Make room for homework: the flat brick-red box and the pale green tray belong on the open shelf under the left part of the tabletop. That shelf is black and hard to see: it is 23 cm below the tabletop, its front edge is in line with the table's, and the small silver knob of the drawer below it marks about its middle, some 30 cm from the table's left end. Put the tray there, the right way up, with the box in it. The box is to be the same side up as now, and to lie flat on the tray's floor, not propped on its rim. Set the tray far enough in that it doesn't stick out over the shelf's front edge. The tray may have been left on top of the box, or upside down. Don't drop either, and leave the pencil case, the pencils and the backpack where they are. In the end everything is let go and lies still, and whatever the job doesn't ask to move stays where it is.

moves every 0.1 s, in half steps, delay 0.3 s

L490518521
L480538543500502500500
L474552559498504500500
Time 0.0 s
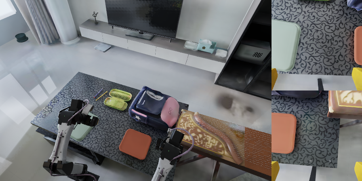C549 R549729337514589544595501468094 L423728384518587546594498466094

L482540541496508501500
L486538540498512500500
L484536548504512499500
L478548558502512500500
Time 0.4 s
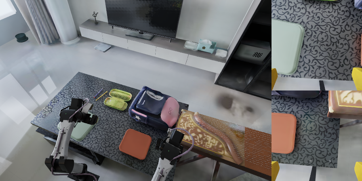C549 R549729337514589544595501468094 L419735390516588545595499469094

L486540538498510498500
L486538540500512498500
L484536548503512497500
L478548560502512498500
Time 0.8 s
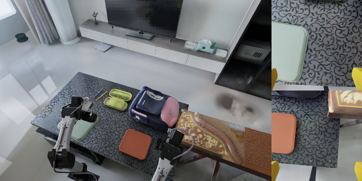C549 R549729337514589544595501468094 L415742398516588544594499467094

L486542540498510498500
L486540540500510498500
L482538549502510498500
L476548560502510498500
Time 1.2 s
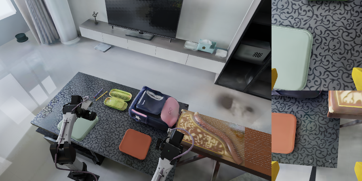C549 R549729337514589544595501468094 L412749406517589543593499464094

L483538545500510498500
L483528546504510499500
L481522557508510498500
L474530571508510498500
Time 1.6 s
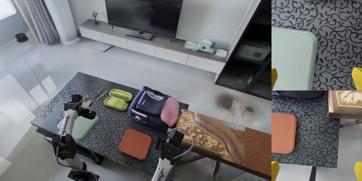C549 R549729337514589544595501468094 L408758413518590540593498462094

L481518555508508498500
L481516557508510498500
L479512566512510498500
L472524580512510498500
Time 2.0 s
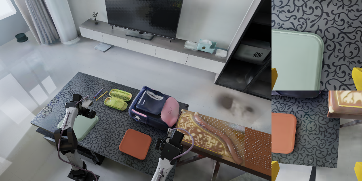C549 R549729337514589544595501468094 L405767420519591537592498461094

L479518558508508498500
L479518558508510498500
L478516568510510500500
L472524580510510500500
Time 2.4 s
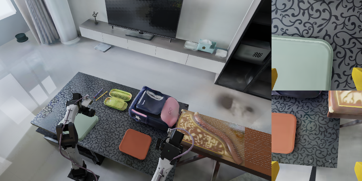C549 R549729337514589544595501468094 L402774428519591537591497459094

L478520558508508498500
L478522558508508498500
L475518567510510498500
L473524575512510498500
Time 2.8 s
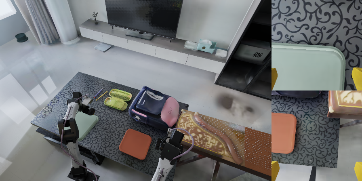C549 R549729337514589544595501468094 L398781436520591536590498457094

L477522554508508498500
L481520545505508497500
L483508545508508498500
L485506544508508498500
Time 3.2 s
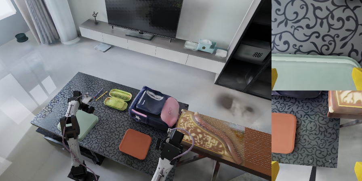C549 R549729337514589544595501468094 L395788445520591536589498455094

L485508536505506497500
L486506532505506497500
L488504529507506496500
L489500527507506496500
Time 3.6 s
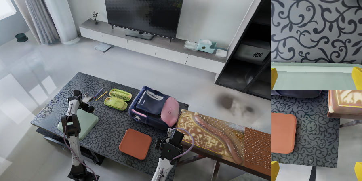C549 R549729337514589544595501468094 L393792450520591536588499453094

L491498524505506497500
L491500524505506497500
L491502524505506497500
L492498518505504497500
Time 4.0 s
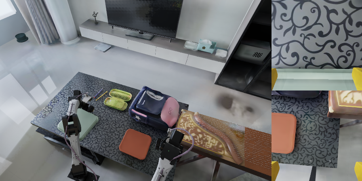C549 R549729337514589544595501468094 L391794453521591535588499452094

L493494514505504497500
L494490511507504496500
L494490511507504496500
L494492509505504497500
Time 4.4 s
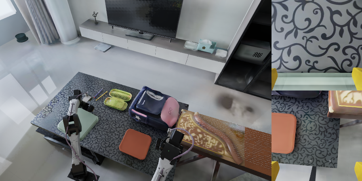C549 R549729337514589544595501468094 L391796455521591535588498452094

L494492511505504497500
L496492511506504499500
L499496504
hold
hold
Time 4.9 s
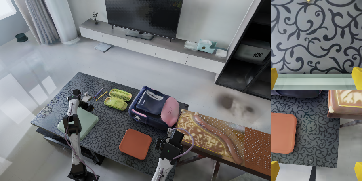C549 R549729337514589544595501468094 L390795456522591536587499451094

hold
hold
L500526502498498500500
L498552502495498503500
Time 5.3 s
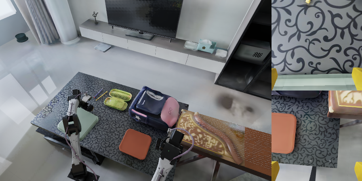C549 R549729337514589544595501468094 L390795456523590537587499450094

L499570494491498504500
L497582484487498505500
L491566469487498505500
L485548458489498504500
L468528464493494504500
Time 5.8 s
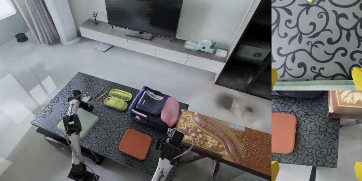C549 R549729337514589544595501468094 L390800457522590538587499450094

L451506473495488503500
L426506471493480504500
L410506470493474504500
L405506467493470504500
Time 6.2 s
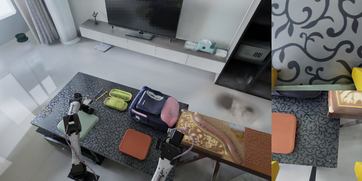C549 R549729337514589544595501468094 L389806455522591536586499449094

L409506466493470504500
L413506463493470504500
L412506461492468502500
L411506457492466502500
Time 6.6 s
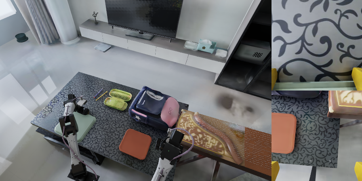C549 R549729337514589544595501468094 L376806453519591538591499458094

L410506454492466502500
L425506455492470502500
L435506454490472502500
L452506459490476502500
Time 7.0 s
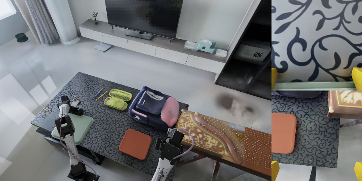C549 R549729337514589544595501468094 L363806450514591540595499470094

L462506463490480502500
L474494475490484502500
L482482483491486504500
L473454459504496511495
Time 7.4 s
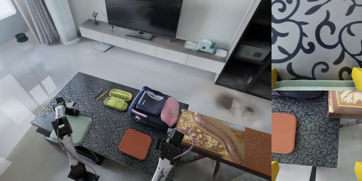C549 R549729337514589544595501468094 L354806447511590542598498478094

L464428434521504520495
L461420410525510523492
L455416405525512523494
L464424418527514523500
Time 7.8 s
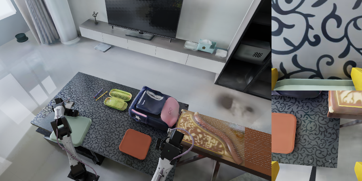C549 R549729337514589544595501468094 L352806444509590542598499481091

L479440419525516521494
L487448419525518519494
L488448417525516519500
L496456442519512514500
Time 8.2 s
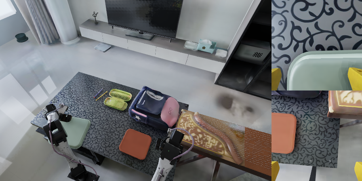C549 R549729337514589544595501468094 L343797430500584555597514479083

L498458441520512516495
L499460437523514520495
L495460419523514520500
L490460414526514525494
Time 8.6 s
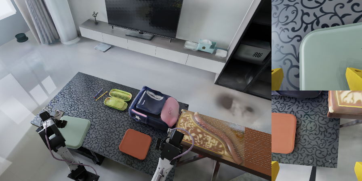C549 R549729337514589544595501468094 L339793418496577564594525476077

L492462416529516529494
L504470430523516524500
L504480430522520526494
L499484429525522533494
